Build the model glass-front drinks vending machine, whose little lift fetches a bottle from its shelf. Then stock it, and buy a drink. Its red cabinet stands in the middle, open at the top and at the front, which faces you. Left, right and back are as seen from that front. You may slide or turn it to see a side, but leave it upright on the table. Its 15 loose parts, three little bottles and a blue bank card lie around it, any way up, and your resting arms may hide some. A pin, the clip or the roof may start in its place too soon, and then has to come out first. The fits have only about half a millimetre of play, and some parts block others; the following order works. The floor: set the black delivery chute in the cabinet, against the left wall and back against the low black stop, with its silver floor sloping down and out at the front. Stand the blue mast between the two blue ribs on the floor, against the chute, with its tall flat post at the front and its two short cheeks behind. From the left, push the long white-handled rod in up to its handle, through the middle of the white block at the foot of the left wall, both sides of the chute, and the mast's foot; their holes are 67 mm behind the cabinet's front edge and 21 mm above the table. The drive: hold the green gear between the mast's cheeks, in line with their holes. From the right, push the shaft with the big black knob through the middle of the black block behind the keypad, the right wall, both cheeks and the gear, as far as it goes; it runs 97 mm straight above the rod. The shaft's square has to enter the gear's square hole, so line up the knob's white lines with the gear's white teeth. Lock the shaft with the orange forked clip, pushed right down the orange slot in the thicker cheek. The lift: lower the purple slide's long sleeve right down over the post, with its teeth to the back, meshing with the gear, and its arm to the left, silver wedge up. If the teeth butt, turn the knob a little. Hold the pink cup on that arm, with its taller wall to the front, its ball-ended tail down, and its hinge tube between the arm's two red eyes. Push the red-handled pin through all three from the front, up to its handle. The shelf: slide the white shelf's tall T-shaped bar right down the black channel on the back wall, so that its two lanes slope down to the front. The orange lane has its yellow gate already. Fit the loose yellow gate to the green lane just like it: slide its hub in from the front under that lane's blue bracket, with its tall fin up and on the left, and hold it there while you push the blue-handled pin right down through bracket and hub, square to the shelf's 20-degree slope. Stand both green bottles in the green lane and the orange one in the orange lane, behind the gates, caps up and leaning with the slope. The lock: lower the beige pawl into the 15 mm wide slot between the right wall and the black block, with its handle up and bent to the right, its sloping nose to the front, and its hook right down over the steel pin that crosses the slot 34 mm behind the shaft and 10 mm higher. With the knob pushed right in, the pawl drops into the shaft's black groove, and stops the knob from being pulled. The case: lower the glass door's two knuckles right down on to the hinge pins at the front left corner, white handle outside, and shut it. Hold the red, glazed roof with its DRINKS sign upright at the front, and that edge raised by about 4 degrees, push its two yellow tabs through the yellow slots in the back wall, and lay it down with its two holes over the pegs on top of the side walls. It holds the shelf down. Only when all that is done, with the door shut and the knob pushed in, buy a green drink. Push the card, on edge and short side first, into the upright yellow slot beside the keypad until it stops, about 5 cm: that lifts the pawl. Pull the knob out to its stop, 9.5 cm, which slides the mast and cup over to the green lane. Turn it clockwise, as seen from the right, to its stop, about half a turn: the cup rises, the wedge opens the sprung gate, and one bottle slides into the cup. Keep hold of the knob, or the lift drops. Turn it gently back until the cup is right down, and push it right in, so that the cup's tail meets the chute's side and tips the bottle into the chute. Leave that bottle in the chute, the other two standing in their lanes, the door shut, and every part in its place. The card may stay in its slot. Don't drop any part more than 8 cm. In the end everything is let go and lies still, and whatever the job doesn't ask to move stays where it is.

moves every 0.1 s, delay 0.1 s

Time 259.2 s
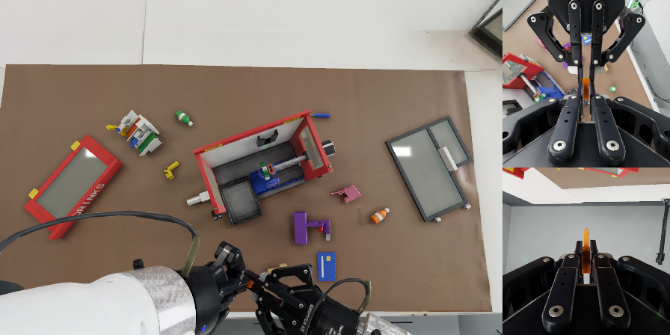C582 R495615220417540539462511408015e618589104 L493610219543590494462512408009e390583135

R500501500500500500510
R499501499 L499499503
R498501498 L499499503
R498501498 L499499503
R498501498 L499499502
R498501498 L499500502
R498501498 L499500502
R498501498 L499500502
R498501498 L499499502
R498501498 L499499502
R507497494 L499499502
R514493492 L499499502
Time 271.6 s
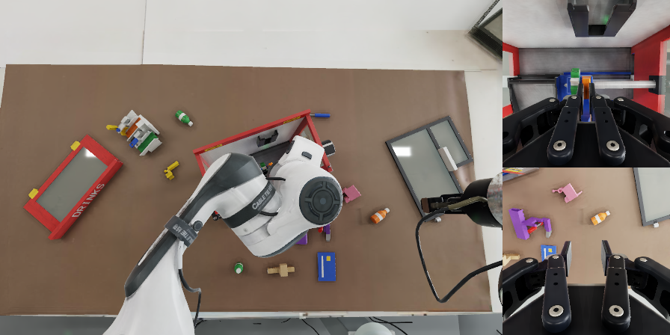C582 R590639248500600500600500506036e614582132 L512682273490596527594500534009e433602172

L500514501
L500515501
L500515501
L500515501
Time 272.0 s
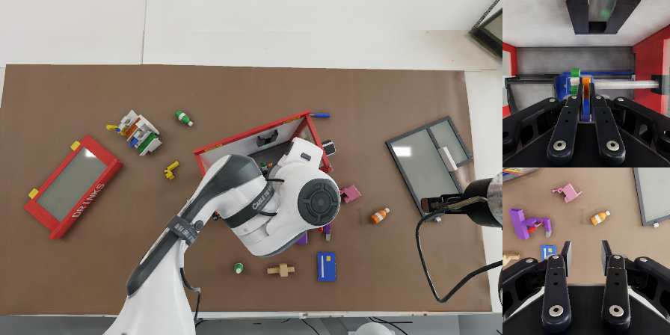C582 R590639248500600500600500506036e614582132 L512684273490596527594500534009e433602172

L500516501
L500516502
L500519501
L500521501
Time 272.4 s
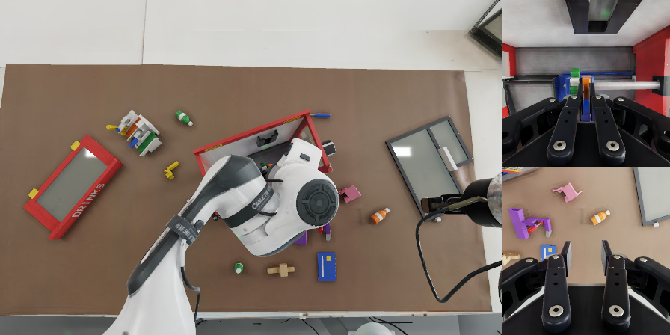C582 R590639248500600500600500506036e614582132 L512685273490596527594500534009e433602172

L500523501
L500526501
L500529500
L499531500
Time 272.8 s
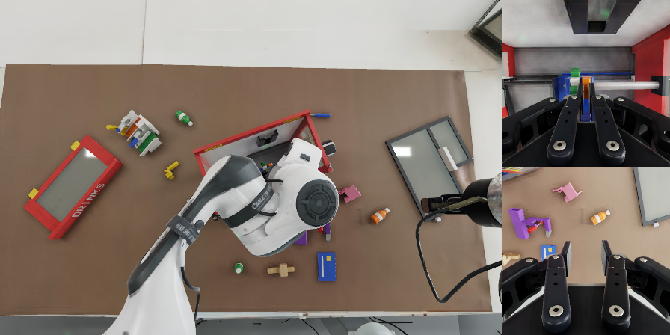C582 R590639248500600500600500506036e614582132 L513685273491596528594499533009e433602172

L498531500
L500500500500500500491
L500500500
hold
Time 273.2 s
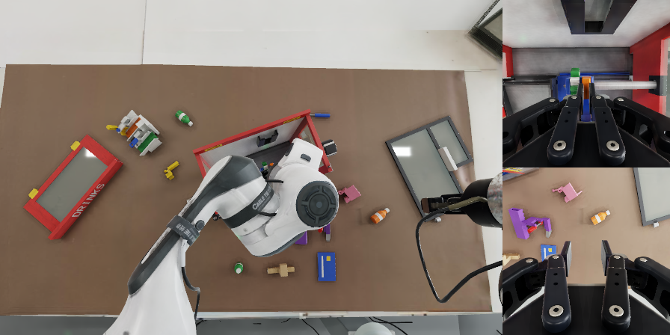C582 R590639248500600500600500506036e614582132 L513685273492596528594498533009e433602172

hold
L500500500500500500514
L500500500500500500513
L500500500500500500513
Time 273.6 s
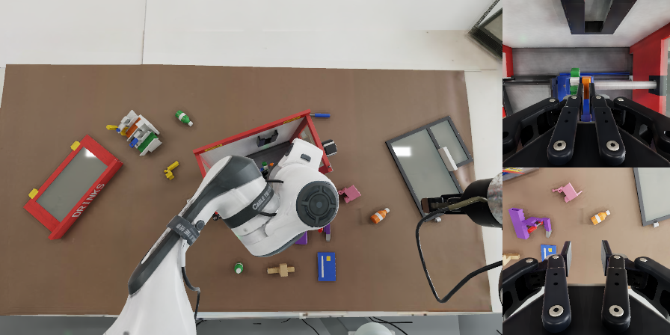C582 R590639248500600500600500506036e614582132 L513685273492596528594498533014e434602172

hold
hold
hold
hold
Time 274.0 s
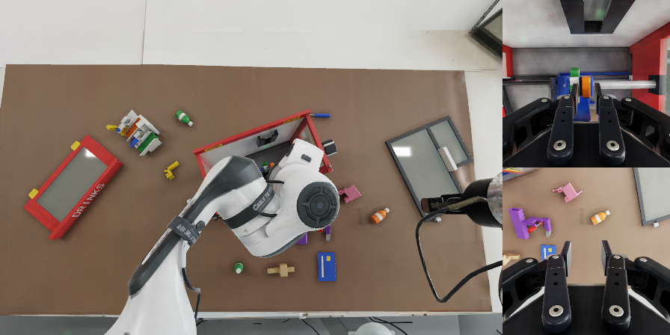C582 R590639248500600500600500506036e614582132 L513684273491595528594499533023e434601171

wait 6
L501494497
L502486495
L502479493
L502473491
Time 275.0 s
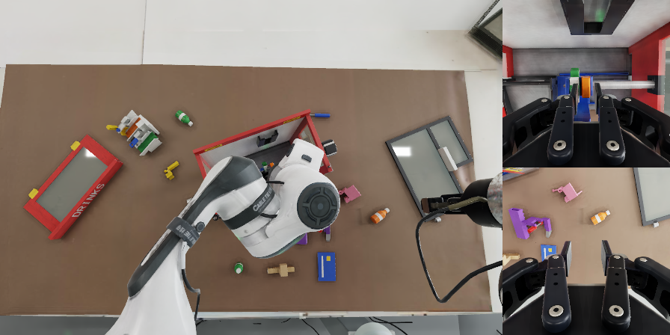C582 R590639248500600500600500506036e614582132 L514683273492595529594498533023e433601171

L500471490
L500471490
L501479493
L501488495
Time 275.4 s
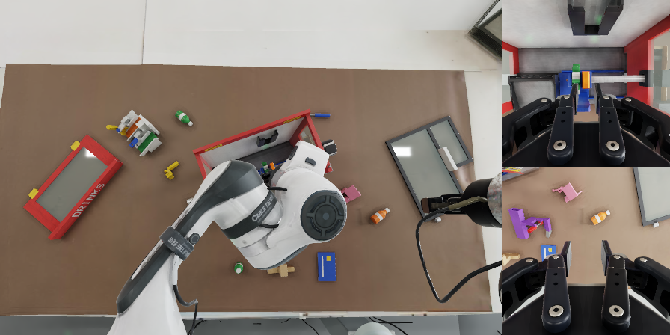C582 R590639248500600500600500506036e614582132 L514675270492595530594497533023e432599169

L501495497
L501499499
hold
hold
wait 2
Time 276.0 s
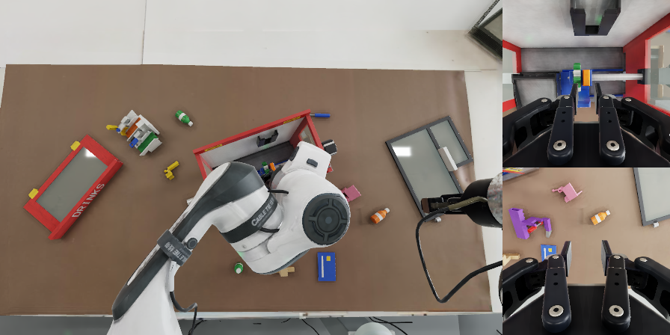C582 R590639248500600500600500506036e614582132 L514674270492595530594497533023e431598168

L502499500
L503499501
L503500502
L504502502
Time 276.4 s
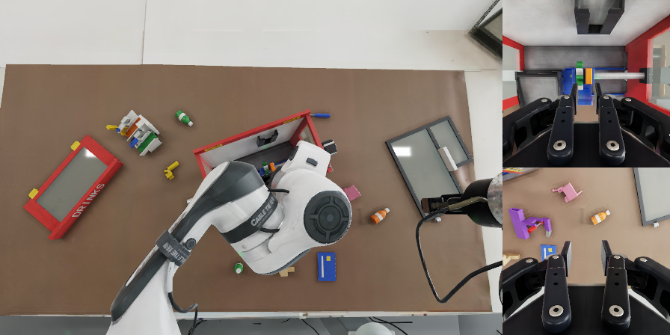C582 R590639248500600500600500506036e614582132 L513673269492595529594498534023e432598168

L503503502
L502503501
L501502501
hold
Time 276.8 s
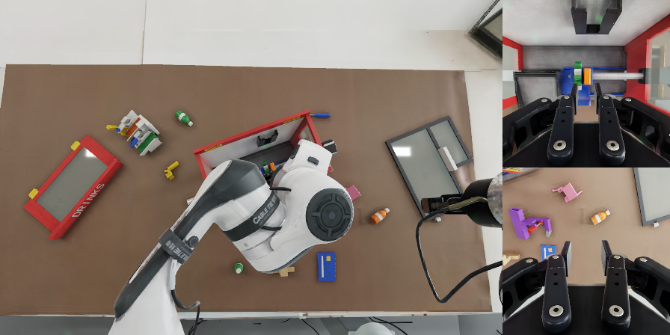C582 R590639248500600500600500506036e614582132 L514673270491596528594498534023e432599169

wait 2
L502497496501509503500
L504494492502516505500
L507491487503526508505
L507487483505532511505
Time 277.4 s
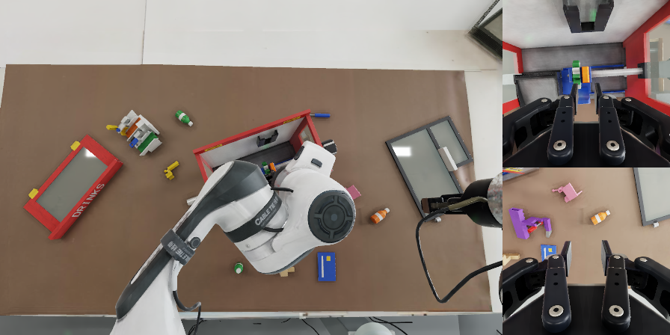C582 R590639248500600500600500506036e614582132 L516673268492596528598502522023e433599168

L506485480507539513508
L505484477509544515500
L503488474509547516506
L501492472509548517500
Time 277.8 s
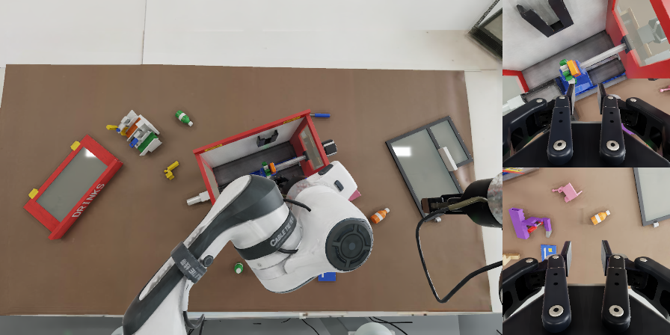C582 R590639248500600500600500506036e614582132 L521670264492594535598513487031e432598166

L500496472509548517506
L500499472509548518500
L500503472509548518505
L500506471509549518500
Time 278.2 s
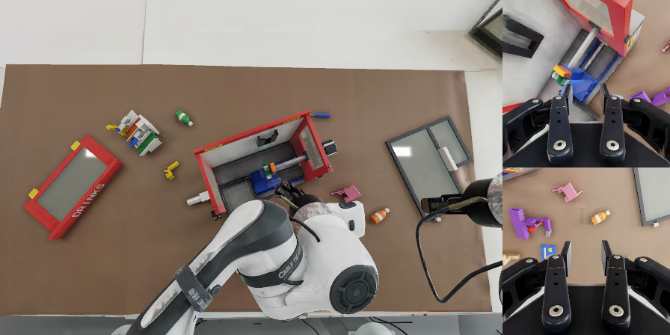C582 R590639248500600500600500506036e614582132 L524669258495590543577530444037e429594161

L500509471509549518500
L500511470509549519500
L500514470510548519505
L501516470510548519505
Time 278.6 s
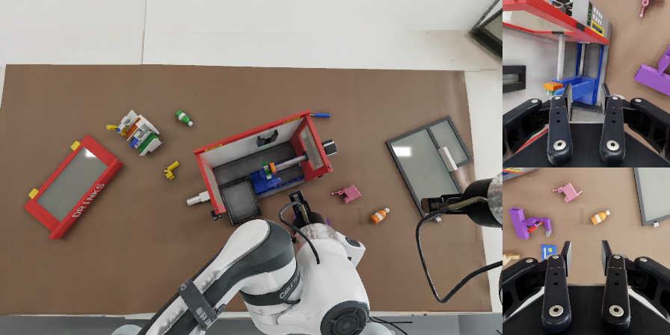C582 R590639248500600500600500506036e614582132 L528673251501588548535545418039e427592158

L501519469510548518507
L501521469509549518500
L501524469510549518505
L501527469510549518500
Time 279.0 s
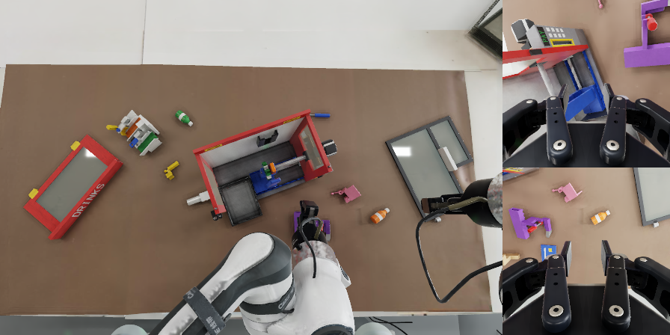C582 R590639248500600500600500506036e614582132 L531680245509585552484552416046e426591156

L501530468510549518505
L501533467510549518500
L502536467510549517505
L503540468510549517500
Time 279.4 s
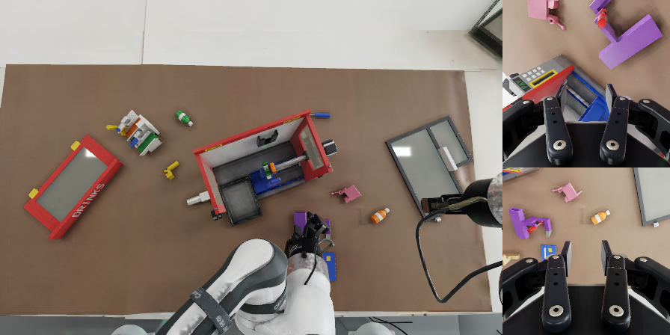C582 R590639248500600500600500506036e614582132 L534689238518584552438551440051e426591156

L504542470509546516500
L506544471508544514500
L506540474506539512500
L506536476505534510500
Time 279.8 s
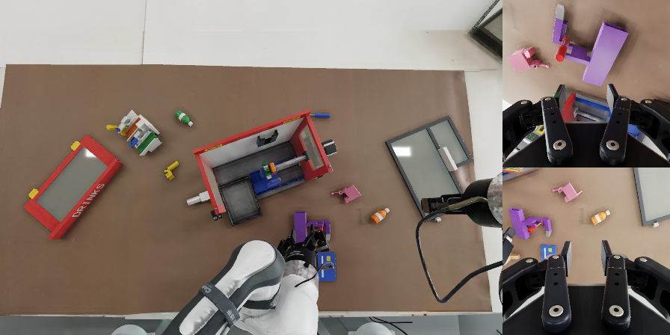C582 R590639248500600500600500506036e614582132 L536701231526583550411541478054e427592158

L503524481503523506500
L501513485502515502500
L500505488501509500500
L499500489500506499500
